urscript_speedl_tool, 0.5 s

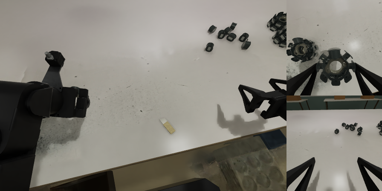R 333 348 225, -20 38 90, 98 0 22, 99. L -195 358 178, 2 90 44, 100 2 -9, 84. Camera 460, 1 88 48, 100 -1 0

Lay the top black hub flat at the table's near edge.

speedl(in_tool([0.000, 0.000, 0.000, 0.00, 0.00, 0.00]), a=5) # right
rq_move(3) # right
speedl(in_tool([-0.059, 0.122, 0.029, -0.09, -0.13, 0.16]), a=5) # left
rq_move(77) # left
